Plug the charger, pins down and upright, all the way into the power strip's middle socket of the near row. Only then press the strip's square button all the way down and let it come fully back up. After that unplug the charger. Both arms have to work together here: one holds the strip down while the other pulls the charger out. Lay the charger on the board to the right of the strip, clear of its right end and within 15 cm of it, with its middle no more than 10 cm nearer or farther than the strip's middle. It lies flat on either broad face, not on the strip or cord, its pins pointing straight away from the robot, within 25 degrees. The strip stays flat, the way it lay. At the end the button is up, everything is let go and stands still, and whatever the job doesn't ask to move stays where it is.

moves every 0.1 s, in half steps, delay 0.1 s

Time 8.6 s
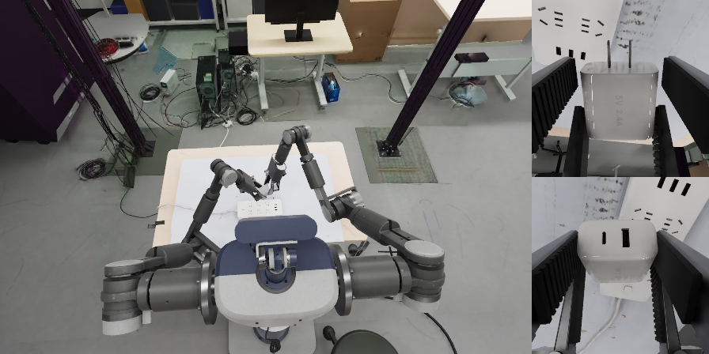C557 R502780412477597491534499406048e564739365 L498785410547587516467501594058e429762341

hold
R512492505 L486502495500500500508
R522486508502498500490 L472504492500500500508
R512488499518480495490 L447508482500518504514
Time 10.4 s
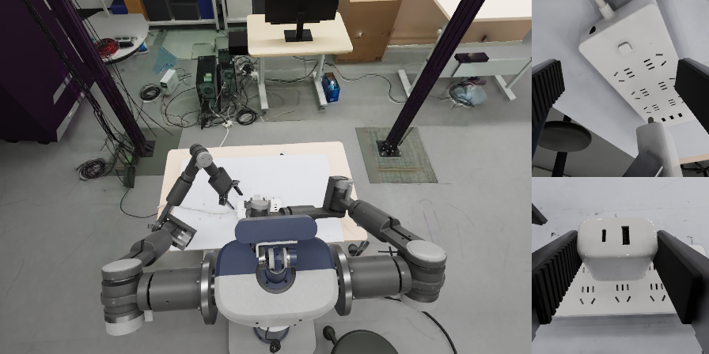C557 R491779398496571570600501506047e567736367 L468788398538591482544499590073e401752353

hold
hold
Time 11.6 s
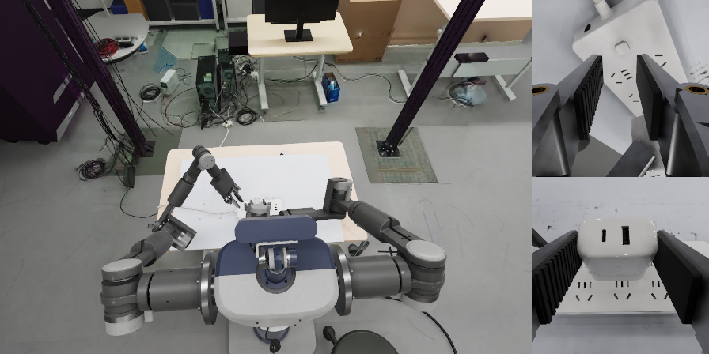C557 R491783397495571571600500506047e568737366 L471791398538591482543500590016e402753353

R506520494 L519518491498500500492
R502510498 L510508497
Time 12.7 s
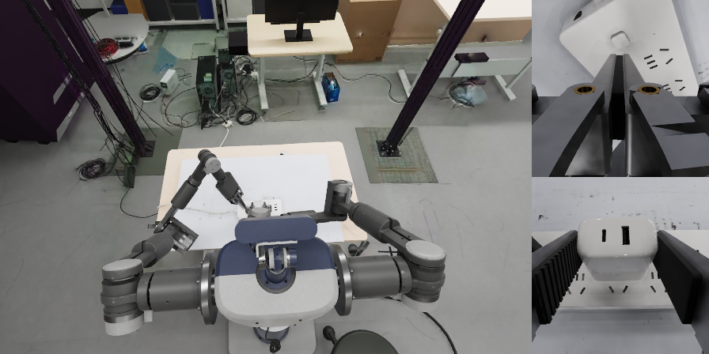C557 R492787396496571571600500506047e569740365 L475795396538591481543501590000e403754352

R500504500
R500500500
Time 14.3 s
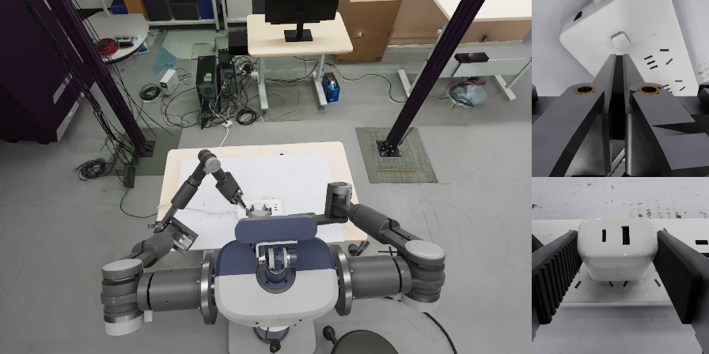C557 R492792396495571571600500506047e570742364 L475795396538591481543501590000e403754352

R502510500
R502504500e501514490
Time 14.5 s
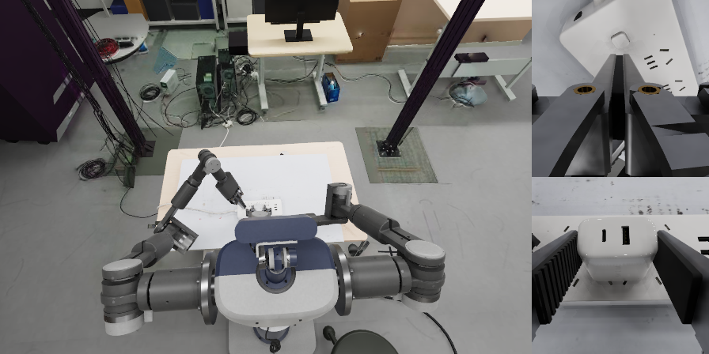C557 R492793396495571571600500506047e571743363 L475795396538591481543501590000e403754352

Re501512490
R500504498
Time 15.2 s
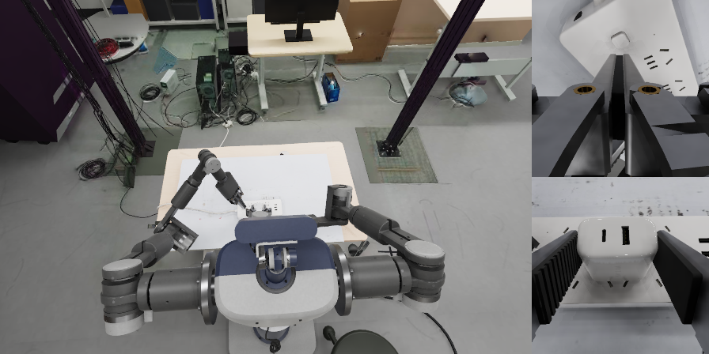C557 R492793396495570571600500506048e571744362 L475795396538591481543501590000e403754352

R500500500500500500513 L498514502
R502500500500500500512 L500516500
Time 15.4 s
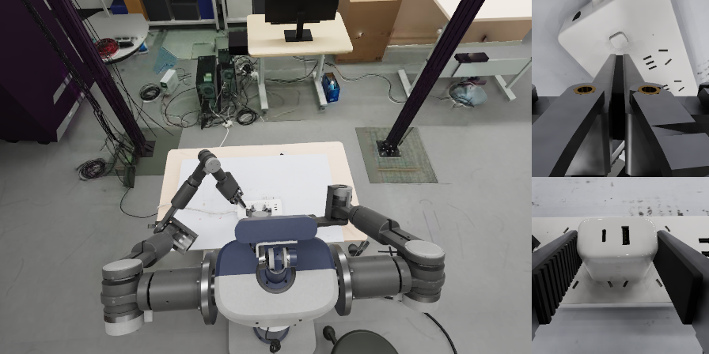C557 R492793396496570571600500506054e571744362 L475796397538590482543500590000e403754351

R500500500500500500506 L500518500
L500514500
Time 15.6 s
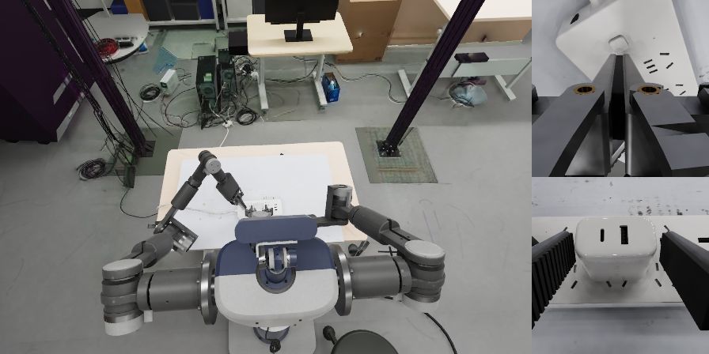C557 R492794396496570571600500506058e571744362 L475797397538590482543500590000e403754351

L498508498
Re501512490 L500506498
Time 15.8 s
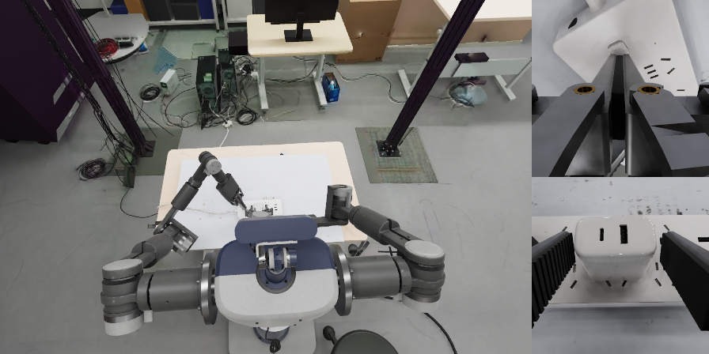C557 R492794396496570571600500506058e571744362 L475798397538590481542501591000e403755351

Re501514490 L500508500e488496501
R500502496 L500504500e488496503
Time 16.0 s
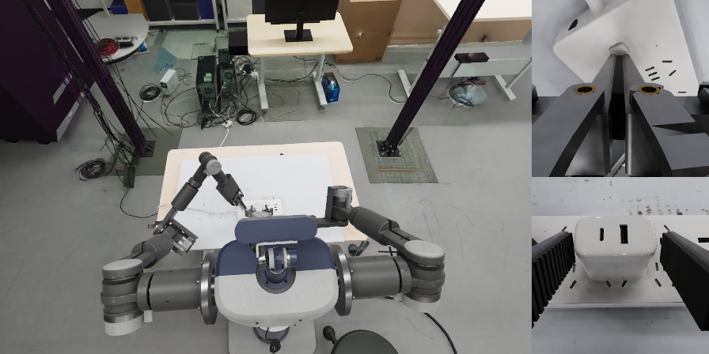C557 R492794396496570571600500506058e571745362 L475799397538590482543500590000e402755350

L496502500
hold
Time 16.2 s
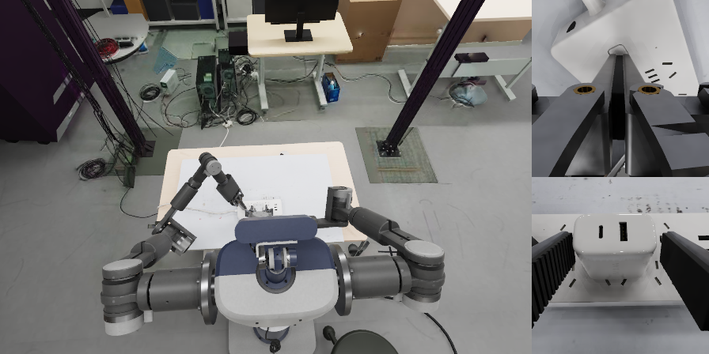C557 R492794396496571571600500506058e571745361 L475800397538590482543500590000e401755351

hold
L500502500
L500504500
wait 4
L500492502
L500482506
R500500500500500500460 L502488522
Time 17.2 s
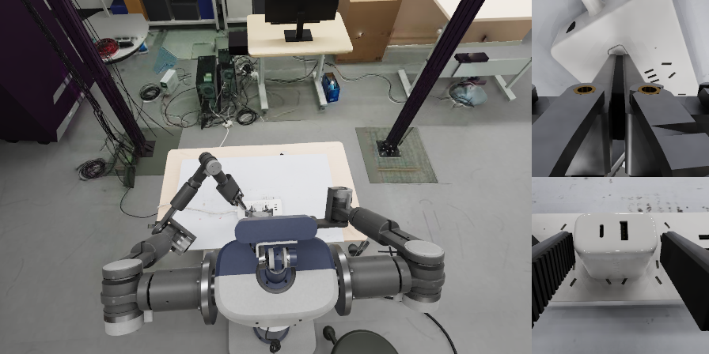C557 R492794396496571571600500506058e571746361 L474799397538591482543500590000e401754352

R500500500500500500460 L503496536
R500500500500500500460 L502506528
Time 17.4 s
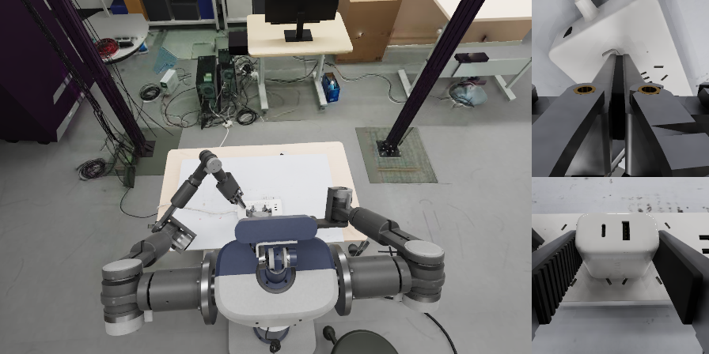C557 R492794396496571571600500506048e571746361 L474799400537591481543501590000e402752353

R500500500500500500460 L501512518
R500500500500500500460 L501510508
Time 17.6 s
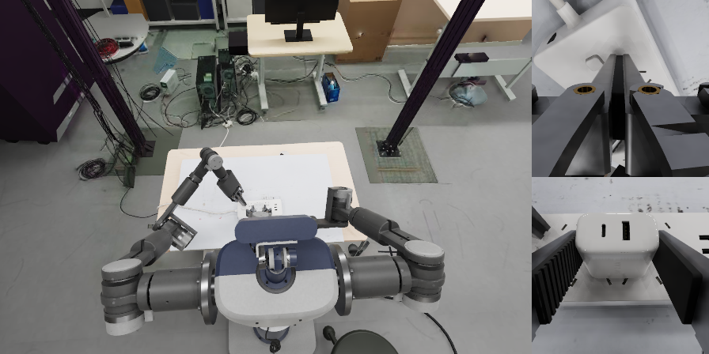C557 R492794396496571571600500506048e571746361 L475799402538591481543501590000e402751354

Re501510492 L502506500
Re501510492 L500504500
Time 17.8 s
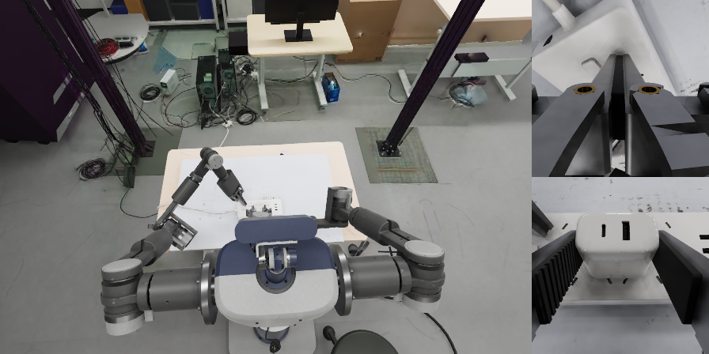C557 R492794396496570571600500506048e571746361 L475800403538591481542501591000e403751354

hold
hold
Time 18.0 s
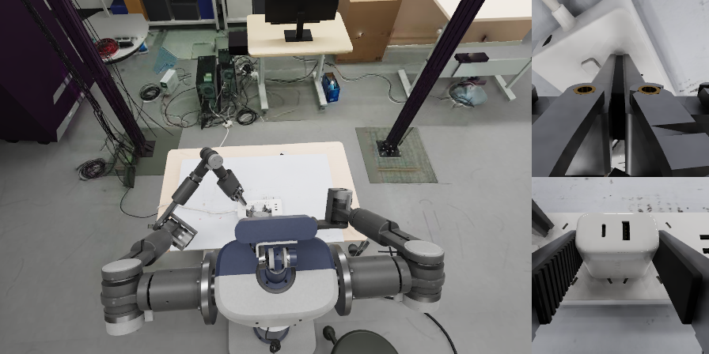C557 R492794396496571571600500506048e571747360 L475800403538591481542501591000e403751354

hold
R500488502
R500474500
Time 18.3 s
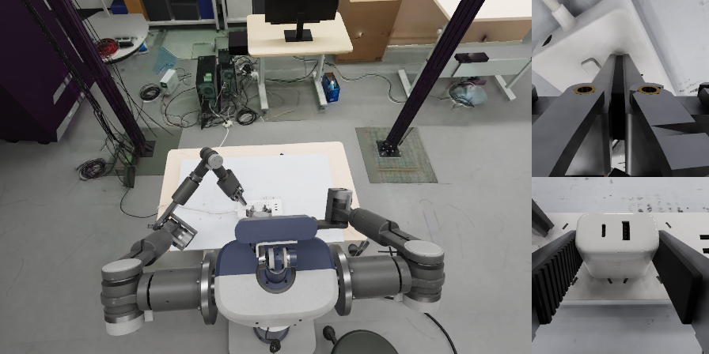C557 R492794396496571571600500506048e571747360 L475800403538591481542501591000e403751354

R500456502
R500444502502498498490
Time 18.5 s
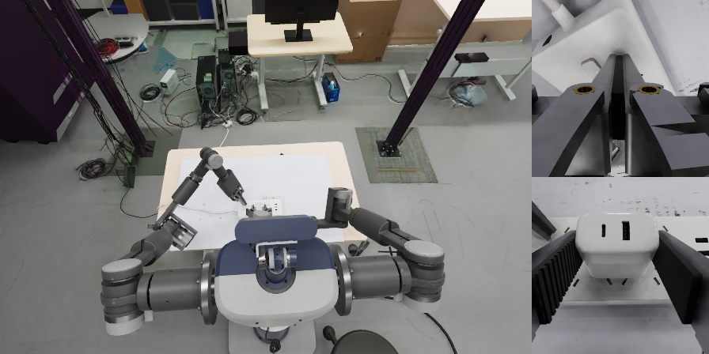C557 R492790396496571570600500506048e570745361 L475800403538590481542501591000e403751354

R517462509502472472490
R535482518504448446490
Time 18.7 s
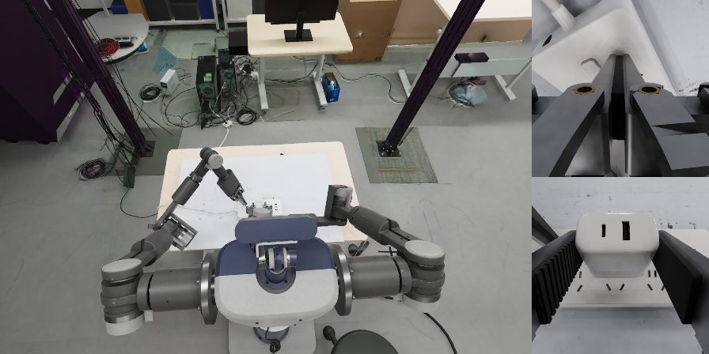C557 R493785396495571570598491516048e571741365 L475800403538590481542501591000e403751354

R548494529507440434490
R552502532505434430490 Le488494503
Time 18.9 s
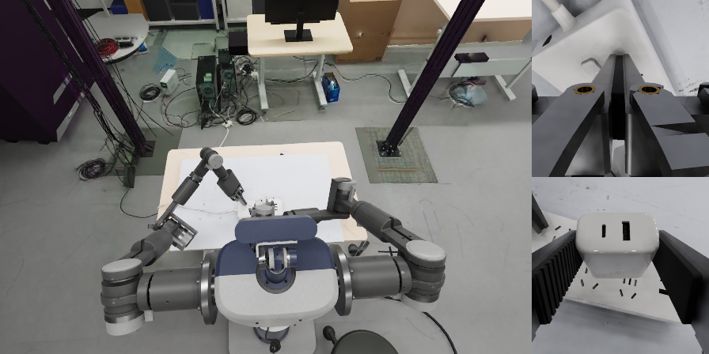C557 R497785397497571570591473532048e573737369 L475800403538590481542501591000e403751354

R554506530505432428490 Le488494503
R554504534507434428490e539444541 L496504500
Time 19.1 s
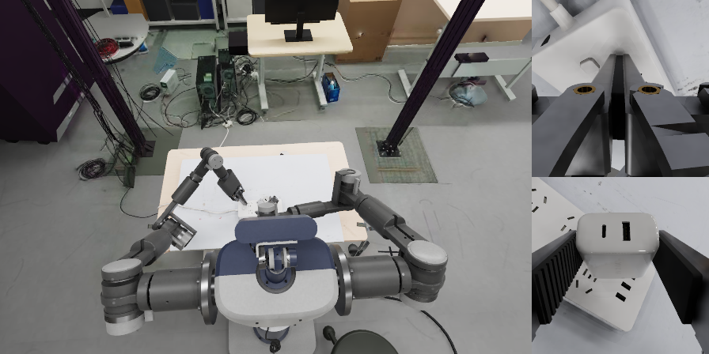C557 R504786400498571570561445557047e578729375 L475800403539590482543500590000e402750355

R554504532505434428490e536444535 L498492500
R554506530503434430490 L496480500
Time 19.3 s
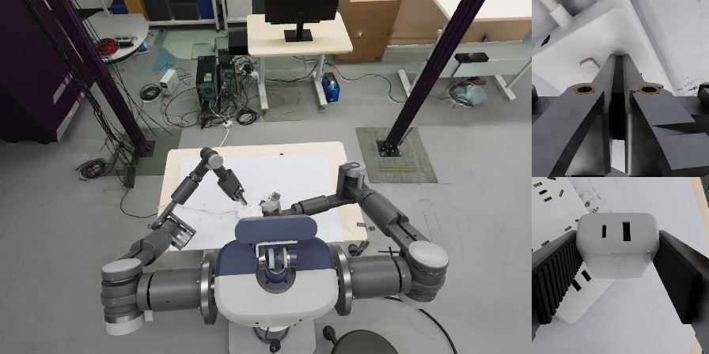C557 R509787403500571570526432569047e582722379 L475800403538591482543500590000e401750355

R554504532503434430490 L486458499502500500517
R552504532503434428490 L476440500502500500517
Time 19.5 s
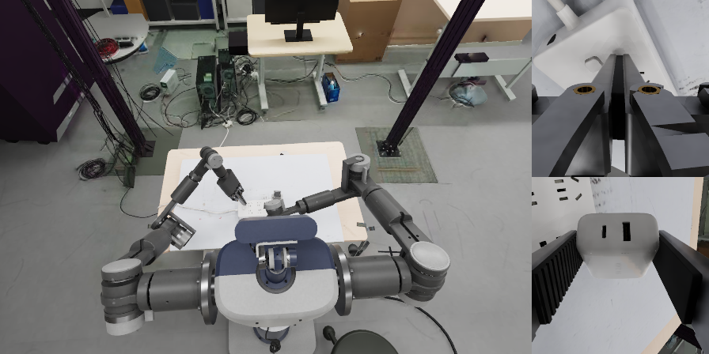C557 R515788406500571570488430571047e585714383 L474796402538591481543501590001e401749356

R552504530503432428490 L466438502500500500540
R552504532503432430490e525438518 L458442501500500500540
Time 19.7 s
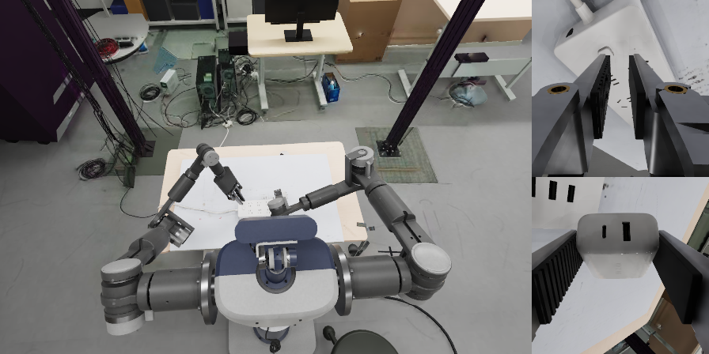C557 R518789408501571570460436565047e586709385 L471791402537591481543501590018e399747357

R554506530501434428490e525444514 L468460504502500500540
R554506528501434428490 L478476502502500500532
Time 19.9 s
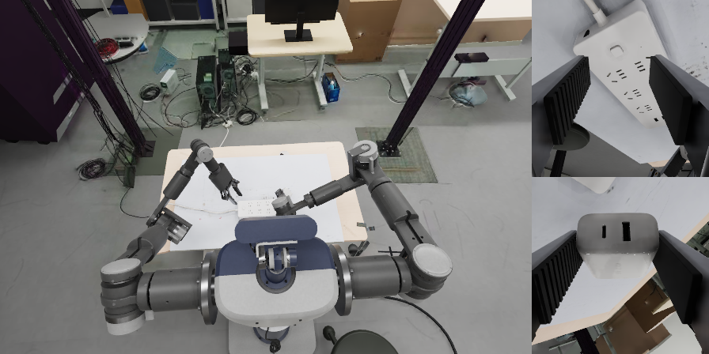C557 R525790411502571571422457545047e589700387 L467785402537591481543501590054e397745358

R550508528501434430490 L490488501500500500520
R550510530501436432490 L498496502500500500509
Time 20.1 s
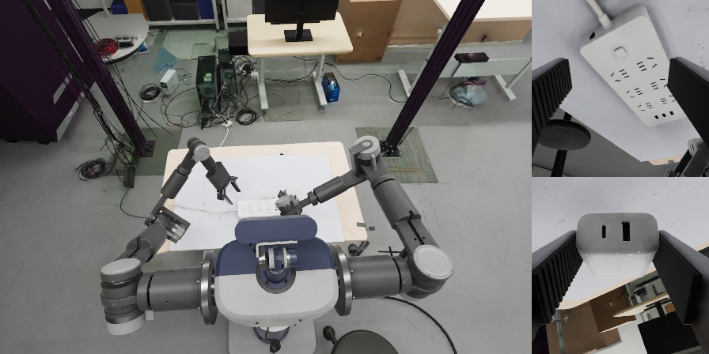C557 R529791413503570571407475528048e590695388 L465783402537591481543501590068e396745358

R531534520501464460490
R509558509501492490490e506556498
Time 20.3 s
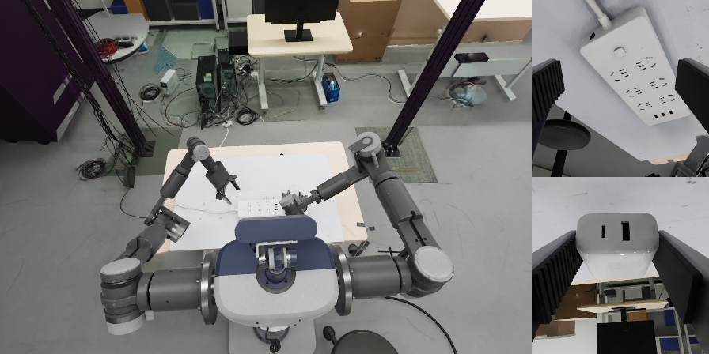C557 R534793415504570572400497508048e590691388 L465783402537591482544500590073e396744358

R502554498e512566499
R503542492
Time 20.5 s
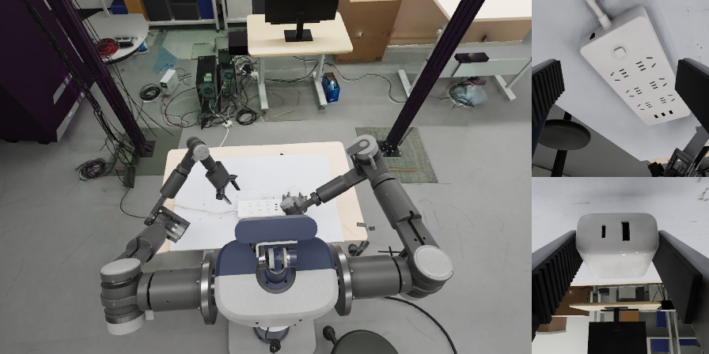C557 R534799416503570572400499505048e591695388 L465783402537591482544500590073e396744358

R498520496
R498506496
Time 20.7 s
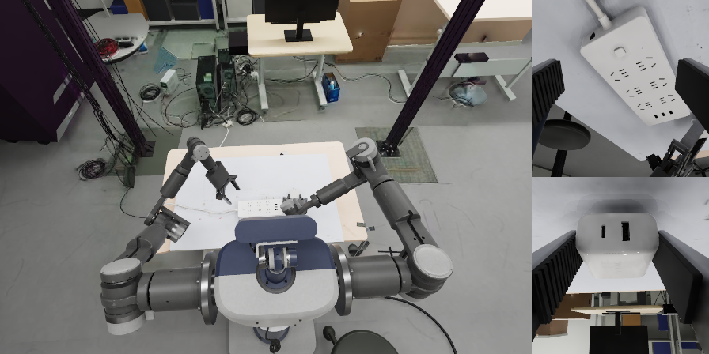C557 R535803416504570571400499506048e591698388 L465783402537591482544500590073e396744358

hold
hold
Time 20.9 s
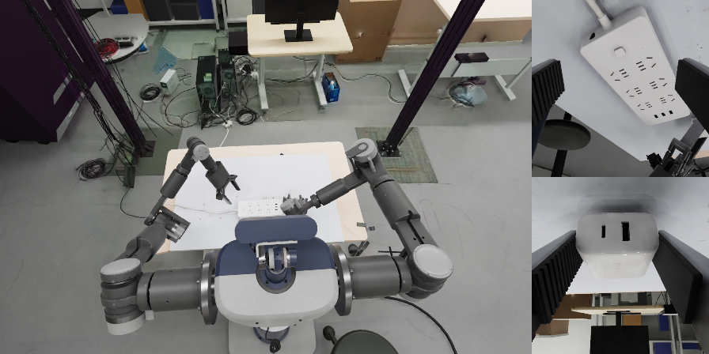C557 R535803416504570571400499506048e591699388 L465783402537591482544500590073e396744358

R498504500
R500506500
R500504500500498500514
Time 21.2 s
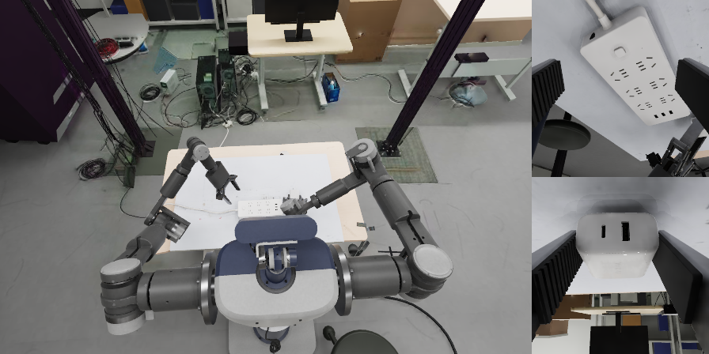C557 R535803416504570571400499506048e591699387 L465783402537591482544500590073e396744358

R500502500500500500514
R500500500500500500513
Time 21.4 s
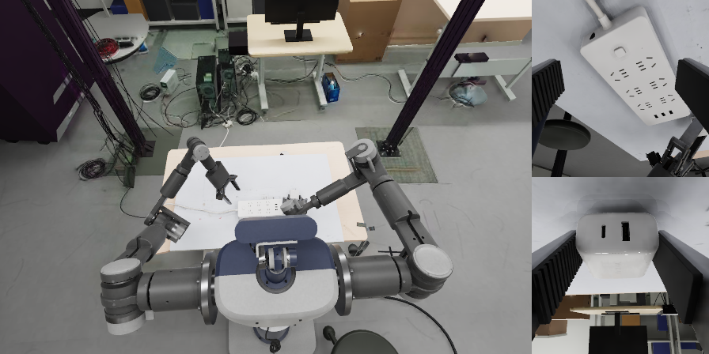C557 R535803416503570572400499505054e591699387 L465783402537591482544500590073e396744358

R500500500500500500507
hold
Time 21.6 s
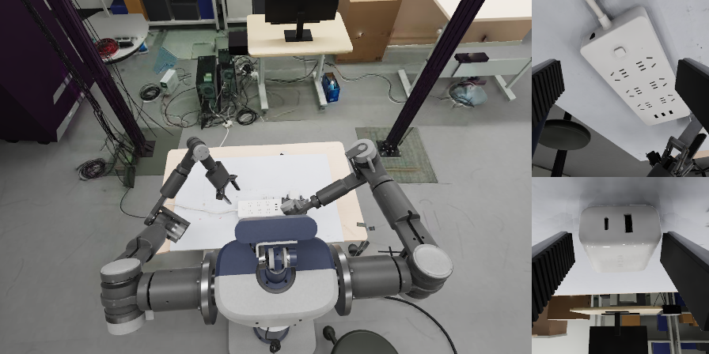C557 R535803416503570572400499505059e591699387 L465783402537591482544500590073e396744358

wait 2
R500486498500500500505
R500474496500500500505
